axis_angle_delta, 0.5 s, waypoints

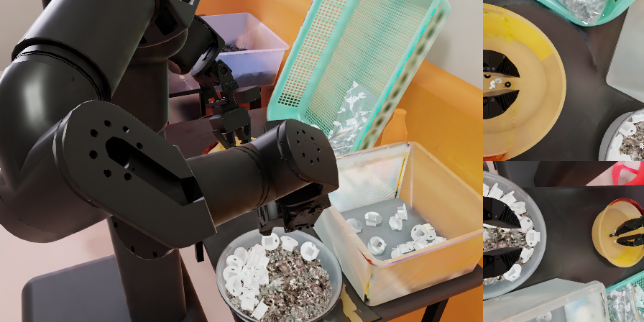R 186 -258 112, 11 49 -87, 98 -21 0, 27. L 247 31 40, 15 -48 -87, -95 -30 0, 18. Camera -104 -782 686, 31 75 -58, 92 -39 0

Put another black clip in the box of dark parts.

right rotation: 0.93 -0.30 0.22 0.1; gripper: 2.8
left position: -0.1 -0.7 -2.0; rotation: -0.26 0.21 -0.94 0.2; gripper: 1.7
